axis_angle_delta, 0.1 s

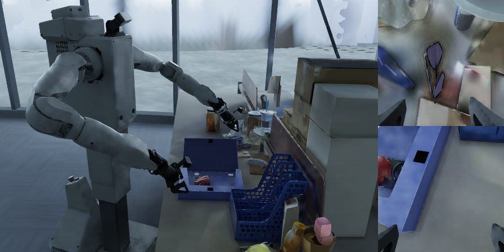R 532 -207 145, 42 56 -72, 58 -77 -26, 89. L 575 536 152, 47 36 -81, 58 -81 -2, 61. Base. Head 19 55. Camera 1028 -1393 884, -35 87 -34, 93 37 0

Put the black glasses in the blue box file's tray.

right position: 0.0 0.0 0.0; rotation: -0.15 0.99 0.03 0.1
left position: 0.4 0.1 -1.3; rotation: -0.36 -0.18 0.92 2.1; gripper: 6.2
base: 0.0 0.0 0.0
